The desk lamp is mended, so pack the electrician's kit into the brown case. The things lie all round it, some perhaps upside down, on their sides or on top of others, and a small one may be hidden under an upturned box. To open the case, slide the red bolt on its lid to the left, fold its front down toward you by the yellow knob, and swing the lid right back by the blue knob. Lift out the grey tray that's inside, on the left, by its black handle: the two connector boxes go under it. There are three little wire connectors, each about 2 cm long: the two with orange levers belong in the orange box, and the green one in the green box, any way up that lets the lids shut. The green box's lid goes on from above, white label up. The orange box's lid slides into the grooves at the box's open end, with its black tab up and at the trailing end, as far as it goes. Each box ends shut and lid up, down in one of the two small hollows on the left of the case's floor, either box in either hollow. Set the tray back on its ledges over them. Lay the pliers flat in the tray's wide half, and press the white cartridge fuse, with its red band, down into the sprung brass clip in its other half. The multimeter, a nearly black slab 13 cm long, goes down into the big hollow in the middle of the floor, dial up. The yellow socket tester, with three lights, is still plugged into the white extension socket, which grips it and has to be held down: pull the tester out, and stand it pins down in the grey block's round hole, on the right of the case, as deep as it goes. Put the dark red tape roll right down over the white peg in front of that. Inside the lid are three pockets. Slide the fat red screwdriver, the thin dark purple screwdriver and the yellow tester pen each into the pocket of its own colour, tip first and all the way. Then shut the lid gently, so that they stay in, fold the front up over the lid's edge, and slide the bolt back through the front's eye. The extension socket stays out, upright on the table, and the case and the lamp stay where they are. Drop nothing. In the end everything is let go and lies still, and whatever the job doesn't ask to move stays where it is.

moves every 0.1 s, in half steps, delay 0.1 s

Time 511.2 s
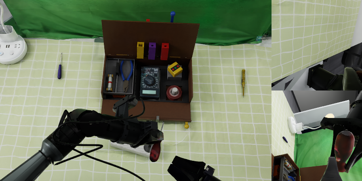C565 R523691288416499554513403519046 L517695305580561499561421504024

hold
R483500511498498502500
R467502520
R467506522
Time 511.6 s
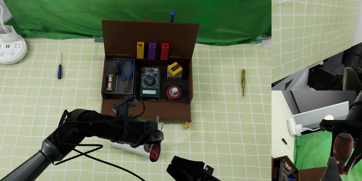C565 R521690288415498553514403520046 L517695305580561499561421503024

R471510526
R475510521
R477510519
R481508515
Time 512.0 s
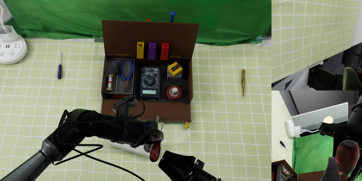C565 R516690291415498553515403519046 L517695305580561499561421503024

R483508513
R483508513
R483508513
R483510513
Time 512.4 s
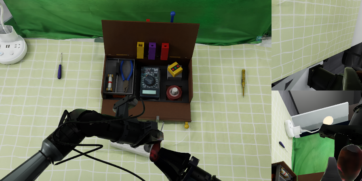C565 R513690293415498553515403519046 L517695305580561499561421503024

R487510511
R490508507
R494506502
R496508500
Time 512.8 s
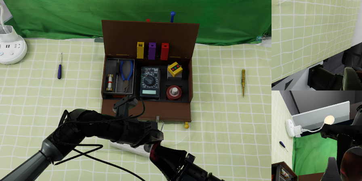C565 R512691294415499553514403520046 L517695305580561499561421503024

R498510500
R498510502498500498468
R498508500498500498468
R498506500500500500482
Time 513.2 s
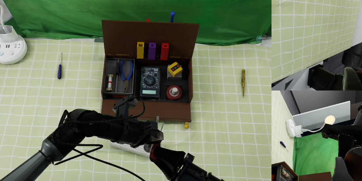C565 R512691295415499553514403520028 L517695305580561499561420503024

R498504500500500500489
R500500500500498500489
R500500498500498500489
hold
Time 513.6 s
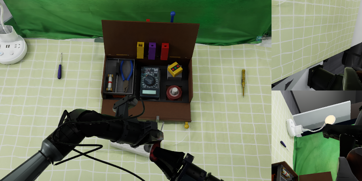C565 R512691295415499553514403520025 L517695305580560499560420503024

hold
hold
hold
L502500500500500500514
L502500500500500500514
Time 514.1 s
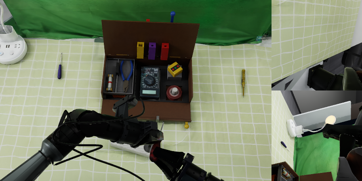C565 R512691294415499553514403521025 L517695305580561499560420503027

L500500500500500500509
L500498500
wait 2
L482488501
L466476502
L454466501
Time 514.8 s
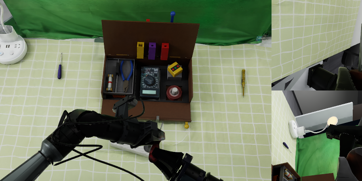C565 R511692294415500552513403521025 L516694305580560499560420504035

L450464501
L466474500
L480486501
L490494501
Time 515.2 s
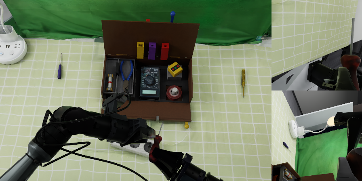C565 R511692294415500552512403521025 L510689304580560499560420504035

L492498502
L494498502
L494498502
L496498502
L496498502
